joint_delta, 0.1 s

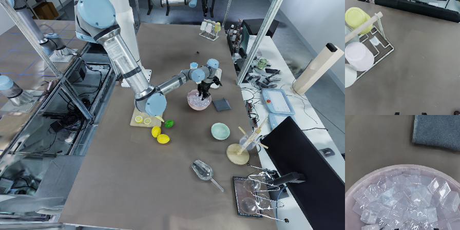R joints 53 -54 82 -93 125 15, 601 -314 113, -9 -5 -100, 48 -87 0, 44. L joints -90 -107 -86 -96 -136 -24, 658 724 311, 19 -4 -98, 19 -98 7, 30. Camera 418 -1145 1008, -3 58 -81, 100 7 1

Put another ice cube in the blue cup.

R484546448489498677501 L500500500500500500499
